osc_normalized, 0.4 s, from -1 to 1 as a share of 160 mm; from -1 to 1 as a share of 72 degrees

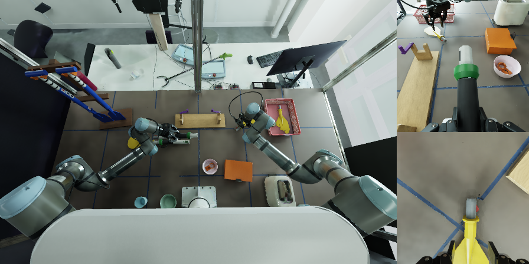R 619 -387 83, 6 -9 -99, 81 59 0, 56. L 480 137 205, -1 -63 -77, -100 3 -1, 37. Camera 152 -4 1276, 32 0 -95, -2 -100 -1

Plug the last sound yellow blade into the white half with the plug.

[-0.005, 0.010, -0.257, -0.012, -0.012, -0.024, -0.27, 0.000, 0.000, 0.000, 0.000, 0.000, 0.000, 1.00]
